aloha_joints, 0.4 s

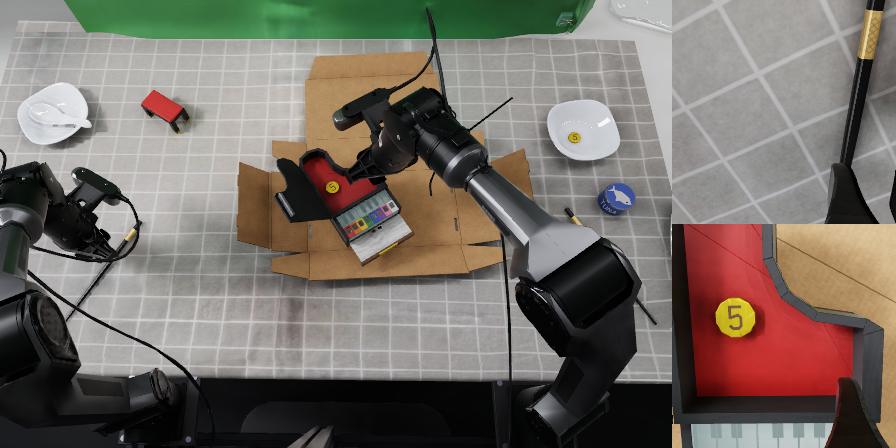R joints 33 110 -94 0 65 2, 362 -51 123, 18 13 -98, 53 -85 -1, 32. L joints 23 92 -55 4 61 52, 235 419 61, -8 5 -100, -50 -87 0, 21. Camera 2 2 856, 34 2 -94, 2 -100 -2
[0.395, 1.601, -0.963, 0.065, 1.061, 0.912, 0.21, 0.584, 1.920, -1.646, 0.003, 1.131, 0.036, 0.32]

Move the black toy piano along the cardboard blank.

[0.395, 1.601, -0.963, 0.065, 1.061, 0.912, 0.21, 0.589, 1.986, -1.643, -0.004, 1.100, 0.033, 0.32]
